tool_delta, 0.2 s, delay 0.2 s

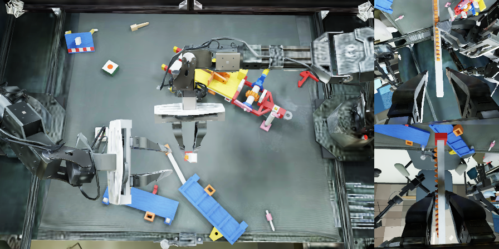R 7 763 223, 0 72 -70, 100 4 4, 15. L -37 665 175, 81 55 17, -2 -27 96, 31. Camera 993, 0 93 35, 100 0 0

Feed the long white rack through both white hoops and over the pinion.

R500500500500500500485 L494506508499499499501
